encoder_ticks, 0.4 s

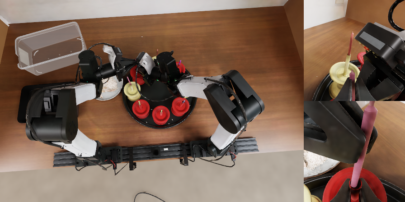R joints 32 105 46 30 -22 -12, 362 52 109, 48 75 -45, 84 -55 -1, 10. L joints -6 101 39 44 64 3, 366 68 169, 34 -93 -12, -90 -36 23, 4. Camera -8 11 812, 29 -1 -96, -7 -100 -1
2415,3246,2571,2387,1795,1915,10,1984,3201,2494,2554,2780,2079,4

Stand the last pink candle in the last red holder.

2415,3246,2571,2387,1795,1914,5,1984,3206,2494,2557,2780,2079,0
